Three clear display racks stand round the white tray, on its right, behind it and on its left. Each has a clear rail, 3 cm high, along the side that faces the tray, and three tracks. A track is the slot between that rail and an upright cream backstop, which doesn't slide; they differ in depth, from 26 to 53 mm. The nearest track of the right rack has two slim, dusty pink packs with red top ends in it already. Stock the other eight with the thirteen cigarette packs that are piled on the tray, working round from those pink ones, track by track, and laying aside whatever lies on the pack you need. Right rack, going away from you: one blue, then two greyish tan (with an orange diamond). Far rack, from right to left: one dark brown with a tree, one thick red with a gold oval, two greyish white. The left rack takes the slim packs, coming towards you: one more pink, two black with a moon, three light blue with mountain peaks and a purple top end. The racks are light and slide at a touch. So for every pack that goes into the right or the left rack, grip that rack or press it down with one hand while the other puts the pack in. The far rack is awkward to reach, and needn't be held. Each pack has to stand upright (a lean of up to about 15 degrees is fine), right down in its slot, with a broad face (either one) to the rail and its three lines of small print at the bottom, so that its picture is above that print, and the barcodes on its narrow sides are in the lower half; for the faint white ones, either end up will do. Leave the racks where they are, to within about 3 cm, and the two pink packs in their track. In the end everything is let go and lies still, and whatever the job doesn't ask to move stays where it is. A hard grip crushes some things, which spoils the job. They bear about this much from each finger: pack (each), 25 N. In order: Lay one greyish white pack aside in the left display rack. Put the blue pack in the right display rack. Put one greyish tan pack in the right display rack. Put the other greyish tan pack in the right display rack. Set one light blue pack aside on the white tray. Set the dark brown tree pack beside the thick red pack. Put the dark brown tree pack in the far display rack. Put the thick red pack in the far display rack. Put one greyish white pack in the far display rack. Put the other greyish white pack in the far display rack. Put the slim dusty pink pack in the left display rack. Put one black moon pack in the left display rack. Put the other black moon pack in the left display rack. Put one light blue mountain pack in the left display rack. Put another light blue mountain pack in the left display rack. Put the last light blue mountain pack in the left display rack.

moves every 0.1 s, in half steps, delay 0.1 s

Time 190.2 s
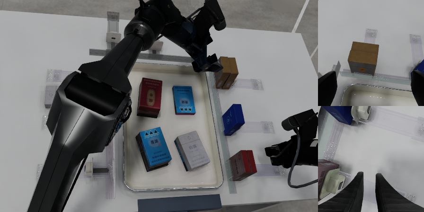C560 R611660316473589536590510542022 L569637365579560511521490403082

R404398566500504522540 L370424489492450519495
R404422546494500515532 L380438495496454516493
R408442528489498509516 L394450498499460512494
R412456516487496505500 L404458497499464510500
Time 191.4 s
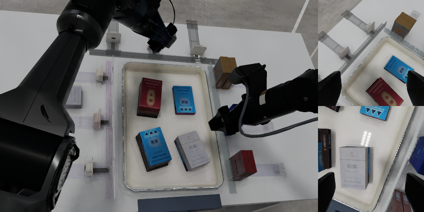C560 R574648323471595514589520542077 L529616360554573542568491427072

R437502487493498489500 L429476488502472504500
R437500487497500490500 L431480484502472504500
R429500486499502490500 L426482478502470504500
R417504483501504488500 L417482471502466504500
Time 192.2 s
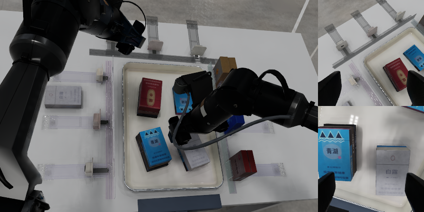C560 R553654316487599508591509540077 L507611352537575555586494449072

R437502485504506496500 L437490471502472502500
R447510488504506498500 L437494467502472502500
R451520488504506498500 L434498458502470502500
R449528488504506496500 L425500449502464502500
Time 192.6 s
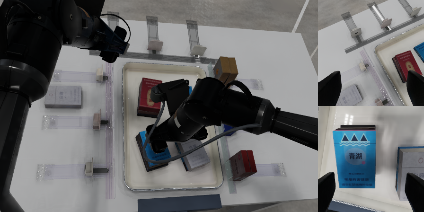C560 R544659313492599508593504537077 L498611346528576559592495462072

R461514492 L424504445502462502500
R474496499 L426508441502462502500
R483484504503500506500 L432510444502464504500
R485480506505500507500 L448506460502474502500
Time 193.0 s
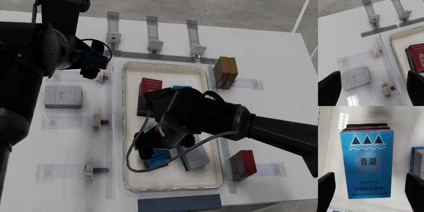C560 R540664311496600508594501535077 L487613336516576562598495480072

R487480507505500507500 L457506467502478502500
R487480507503500506500 L461508467502480502500
R489482505 L465508468502480502500
R494486503 L467506474504482502500
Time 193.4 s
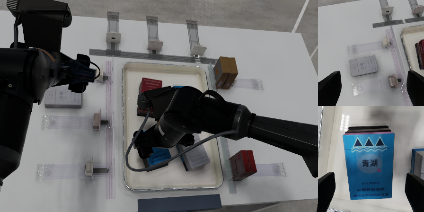C560 R539663311495599509594502535077 L481615330509577563599495491072

R496490502 L470504481504484502500
R498492500 L476502485504488502500
R498494500 L477500485504488502500
L477500487504490502500
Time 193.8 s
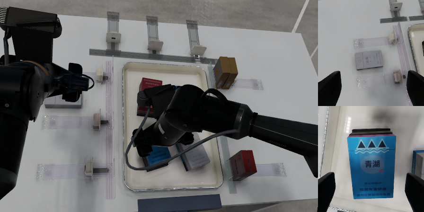C560 R538662312493599510594503535077 L478616326505577563600496497072

L477500487504490502500
L479500488502490502500
L483498492502492502500
L484496496502492502500
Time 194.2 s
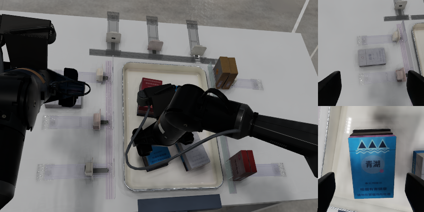C560 R538662312493599510594503535077 L476617324503577564600496501072

L486496498502494502500
L488496499
L490496499
L490496499
